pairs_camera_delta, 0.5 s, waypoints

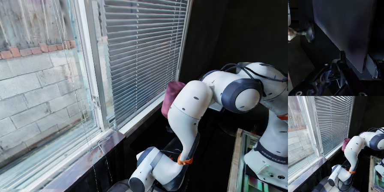R 93 369 840, 36 9 93, -25 97 1, 34. Camera 781, 4 -85 -52

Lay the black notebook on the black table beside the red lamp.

position x=-2 y=+6 z=-2 rotation rx=-0.3 ry=-0.4 rz=+1.4
